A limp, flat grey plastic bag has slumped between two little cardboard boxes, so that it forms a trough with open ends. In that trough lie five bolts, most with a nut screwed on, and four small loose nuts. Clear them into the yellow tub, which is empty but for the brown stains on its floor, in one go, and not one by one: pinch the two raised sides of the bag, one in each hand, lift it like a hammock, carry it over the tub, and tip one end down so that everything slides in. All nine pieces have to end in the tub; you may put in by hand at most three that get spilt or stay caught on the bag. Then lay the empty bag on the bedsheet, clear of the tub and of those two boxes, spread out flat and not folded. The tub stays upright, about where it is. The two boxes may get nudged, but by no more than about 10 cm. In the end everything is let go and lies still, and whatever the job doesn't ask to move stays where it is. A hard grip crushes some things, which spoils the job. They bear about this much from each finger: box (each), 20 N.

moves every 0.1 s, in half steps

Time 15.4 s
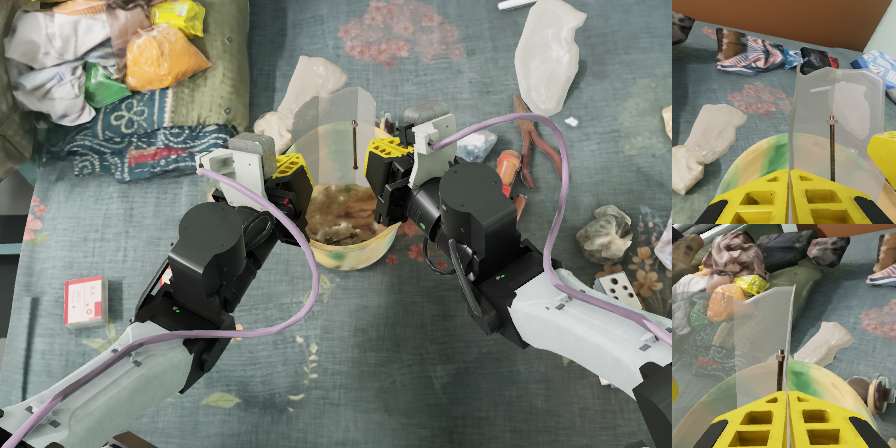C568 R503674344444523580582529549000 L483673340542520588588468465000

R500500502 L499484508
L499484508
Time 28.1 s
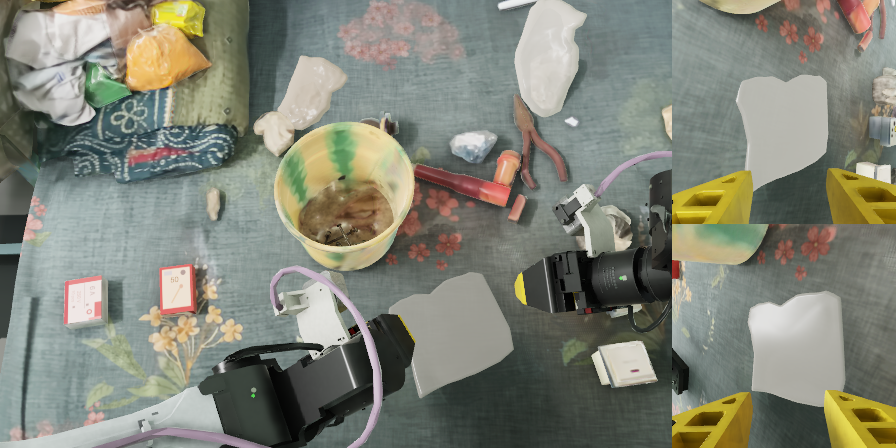C568 R547695306432572512572565524038 L506692292545574551574438525038

hold
hold
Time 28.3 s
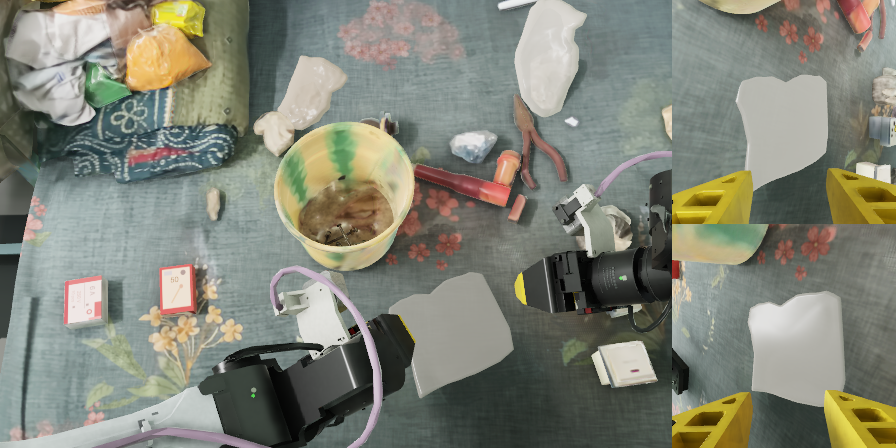C568 R547695306432572512572565524038 L506692292545574551574438525038

done
